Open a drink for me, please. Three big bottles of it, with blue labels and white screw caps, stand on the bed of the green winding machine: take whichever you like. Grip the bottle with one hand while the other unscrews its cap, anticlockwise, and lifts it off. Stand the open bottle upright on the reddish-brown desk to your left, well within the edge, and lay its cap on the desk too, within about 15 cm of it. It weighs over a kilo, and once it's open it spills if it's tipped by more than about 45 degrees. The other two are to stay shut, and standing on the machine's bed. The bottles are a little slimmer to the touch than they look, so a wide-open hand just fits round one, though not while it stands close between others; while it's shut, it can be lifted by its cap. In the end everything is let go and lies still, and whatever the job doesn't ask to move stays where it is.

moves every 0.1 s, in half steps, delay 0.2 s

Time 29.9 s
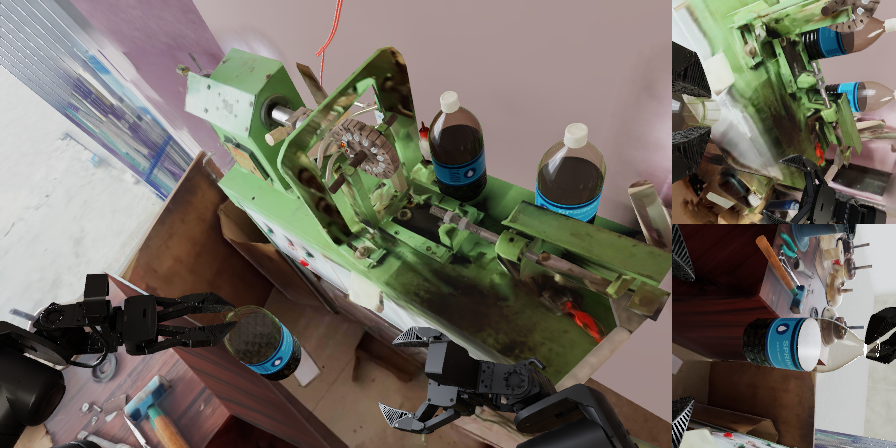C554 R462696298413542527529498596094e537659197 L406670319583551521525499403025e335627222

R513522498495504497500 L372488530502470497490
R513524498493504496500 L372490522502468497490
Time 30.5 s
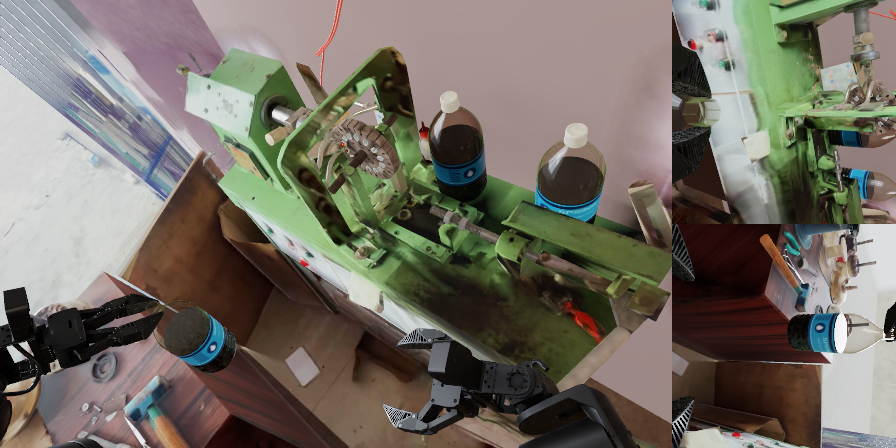C554 R464698298414543527530500595094e537659197 L367671327571551549557500418025e341629212

L368498494503454499490e528512470
L369496495504454498490
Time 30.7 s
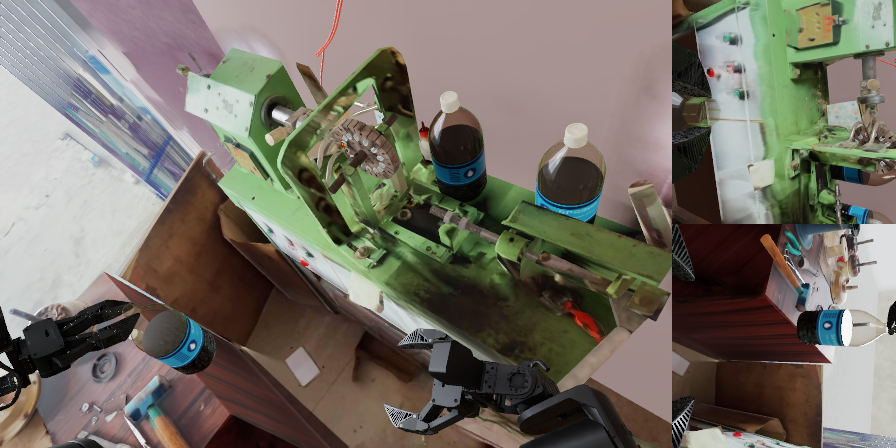C554 R464699298414543527530500595094e537659197 L353671327562552559569499428025e343629209

L370492493504454498490
L371494492503454499490
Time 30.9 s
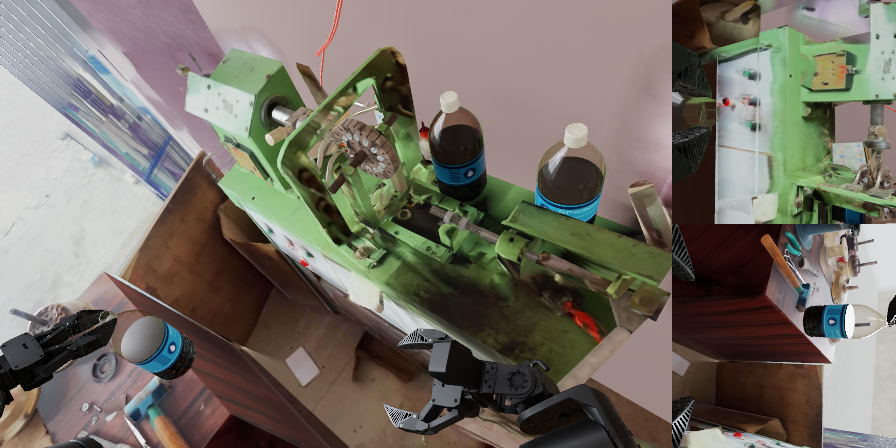C554 R464699298414543527530500595094e537659197 L339673327551552569580499441025e346630206

L378492493503458499490
L387492494504462498490
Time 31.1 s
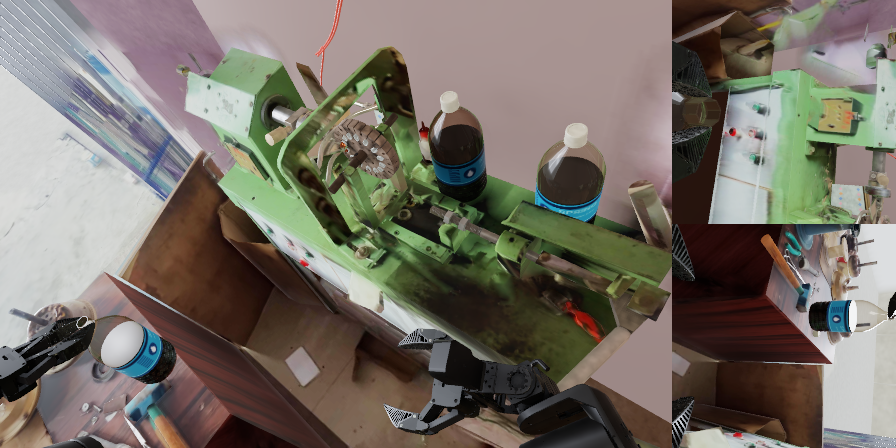C554 R464699298414544527530500595094e537659197 L325674326539552576589499455025e347631205

L409502499505470499490
L430514499504476500490
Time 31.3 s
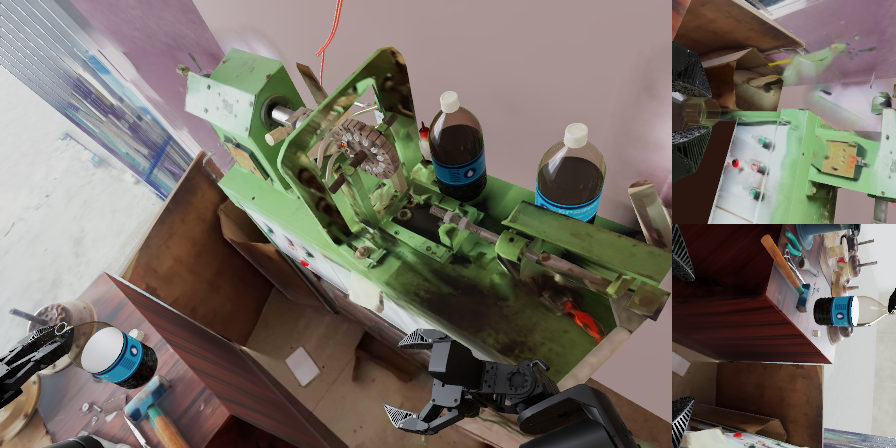C554 R464699298414544527530500595094e537659197 L313674324526552581595499470025e348632204

L460530501503486499490
L479542504503494499490
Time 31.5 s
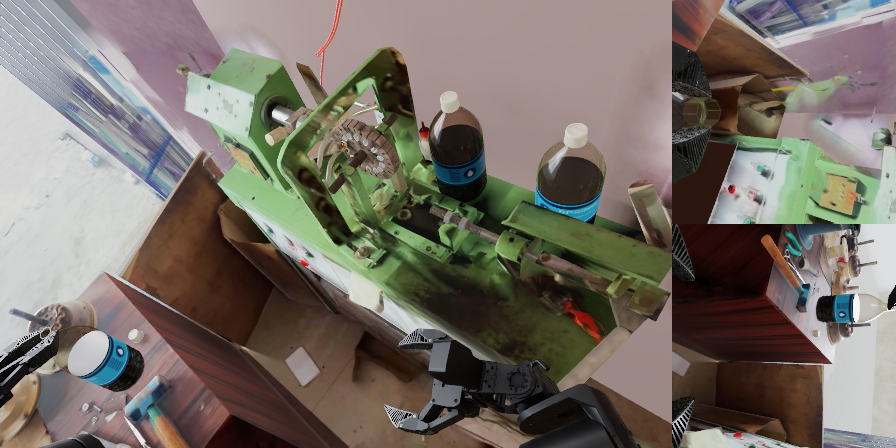C554 R464699298414544527530500595094e537659197 L303676324517552584598500480025e348633205

L496546507
L504540509
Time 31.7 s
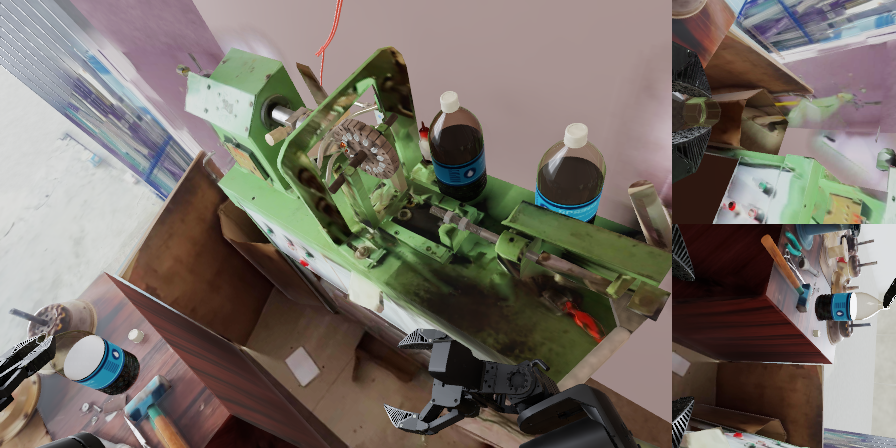C554 R464699298414544527530500595094e537659197 L299681323513552585599500485025e349635206

L507524511
L508512510
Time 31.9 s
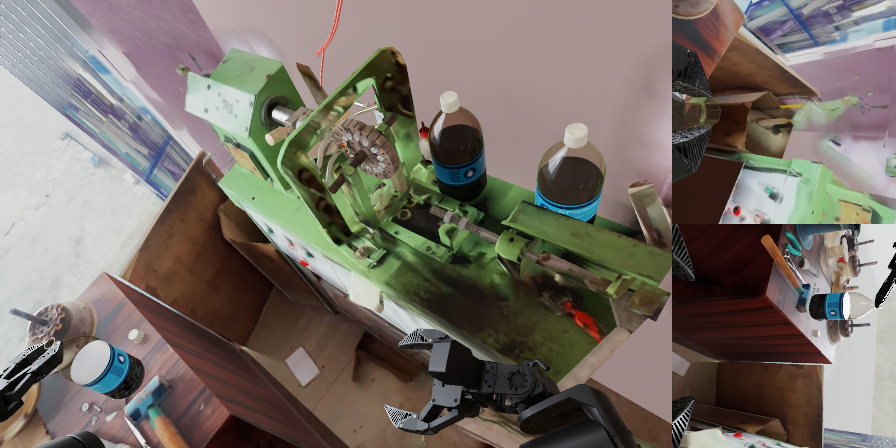C554 R464699298414544527530500595094e537659197 L298687323512552585599500486025e350638207

L507504507e493494500
L507504504e494490499
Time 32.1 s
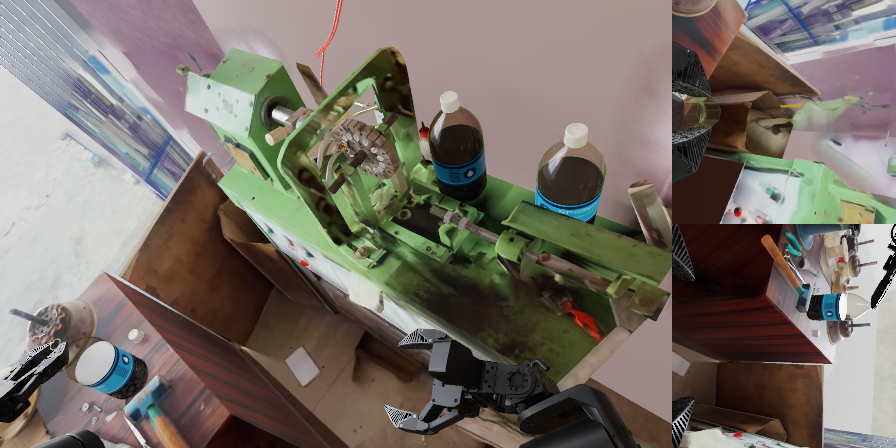C554 R464699298414544527530500595094e537659197 L298689323512551585599500486025e350639208

L505504499
L505504499
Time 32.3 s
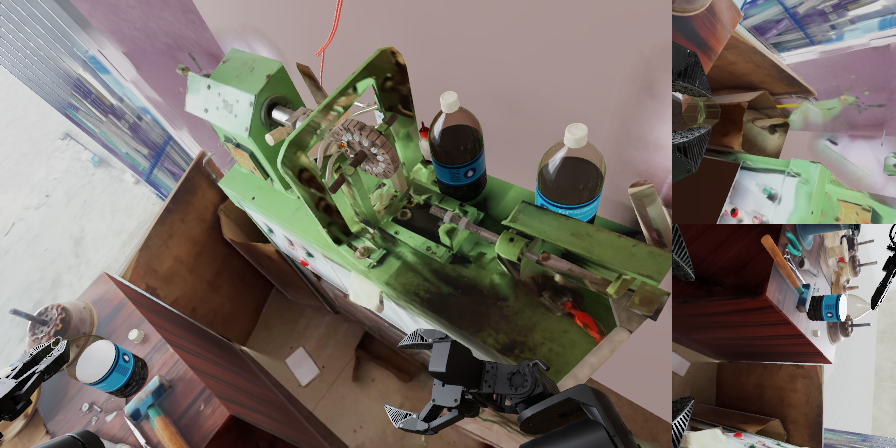C554 R464699298414544527530500595094e537659197 L298689324512550586599500486025e350639208

L505504499
L505504499
